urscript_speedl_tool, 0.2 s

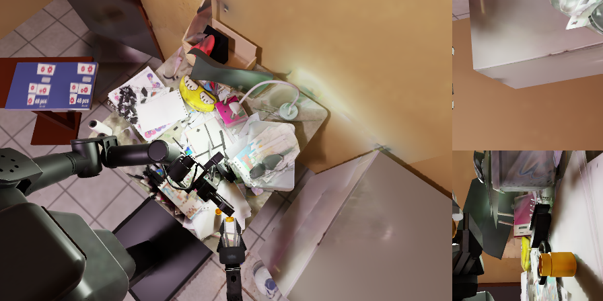R 14 760 -38, -6 19 98, -100 0 -6, 27. L 11 749 5, 75 17 -64, 2 -97 -24, 41. Camera 892, 0 96 27, 100 0 0

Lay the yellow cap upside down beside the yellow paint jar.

speedl(in_tool([0.000, 0.000, 0.000, 0.00, 0.00, 0.00]), a=5) # right
rq_move(255) # right
speedl(in_tool([-0.008, -0.002, 0.009, 0.00, 0.00, 0.00]), a=5) # left
rq_move(155) # left
